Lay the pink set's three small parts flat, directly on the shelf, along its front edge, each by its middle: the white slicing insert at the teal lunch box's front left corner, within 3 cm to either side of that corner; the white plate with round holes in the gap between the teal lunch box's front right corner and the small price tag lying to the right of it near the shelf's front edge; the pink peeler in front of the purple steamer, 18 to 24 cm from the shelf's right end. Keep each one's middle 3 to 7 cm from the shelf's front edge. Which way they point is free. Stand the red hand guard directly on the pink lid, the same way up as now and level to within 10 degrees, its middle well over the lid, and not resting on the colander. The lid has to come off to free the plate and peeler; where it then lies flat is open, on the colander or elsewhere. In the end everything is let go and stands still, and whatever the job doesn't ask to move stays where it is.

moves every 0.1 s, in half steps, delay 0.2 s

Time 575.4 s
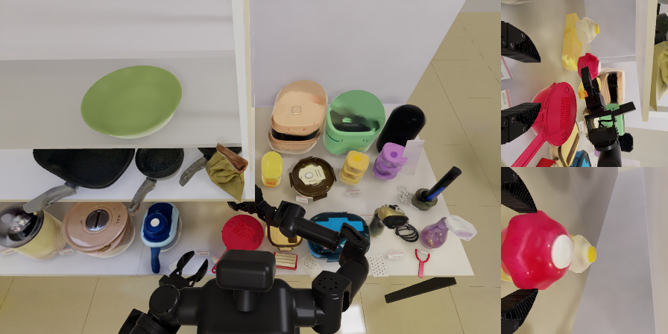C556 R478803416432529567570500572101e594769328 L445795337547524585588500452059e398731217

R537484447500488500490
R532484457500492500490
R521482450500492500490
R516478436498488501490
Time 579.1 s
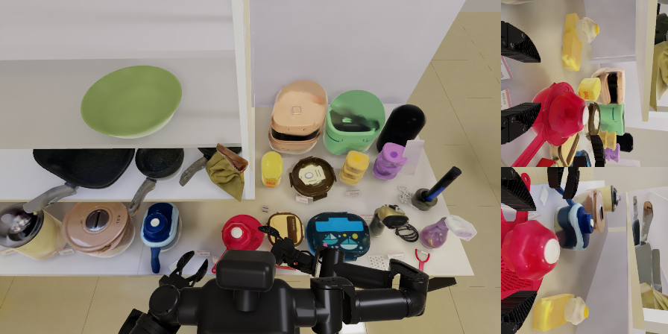C556 R493788353413521546547500588105e624747293 L445795337547524585588500452059e398731217

hold
hold
hold
hold
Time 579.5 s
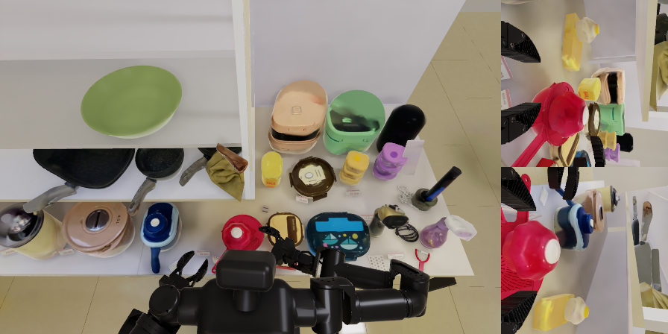C556 R493788353413521546547500588105e624747293 L445795337547524585588500452059e398731217

hold
hold
hold
hold
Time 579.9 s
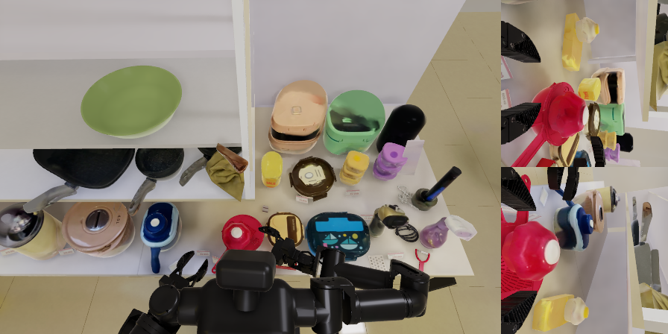C556 R493788352413520545546500589105e624746293 L445795337547524585588500452059e398731217

hold
hold
hold
hold
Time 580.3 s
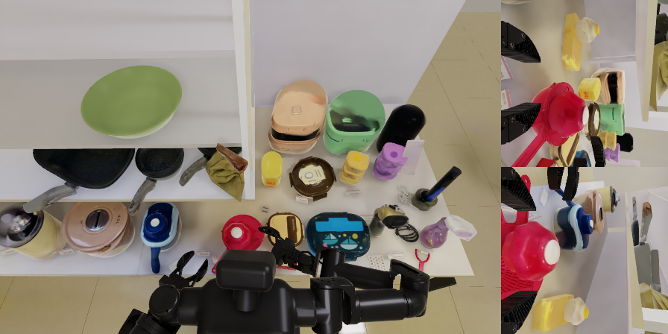C556 R493788352413520545546500589105e624746293 L445795337547524585588500452059e398731217

done
